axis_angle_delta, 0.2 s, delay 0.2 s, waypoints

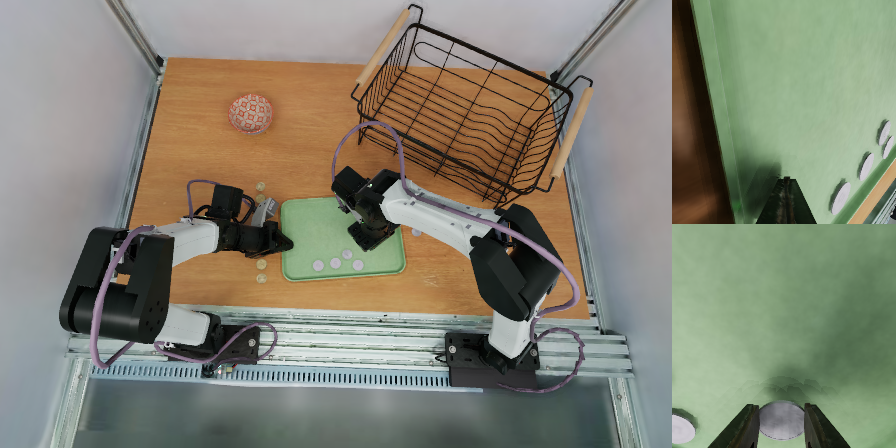R 240 -42 27, -6 -6 -100, 63 -77 1, 22. L 224 156 14, 8 -73 -68, 6 -67 74, 0. Camera 16 48 823, 31 0 -95, 3 -100 1

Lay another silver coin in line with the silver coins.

right position: 0.2 0.6 2.9; rotation: 0.76 -0.61 0.24 3.4; gripper: 1.2
left position: -0.4 0.5 -0.9; rotation: 0.84 0.54 0.05 3.0
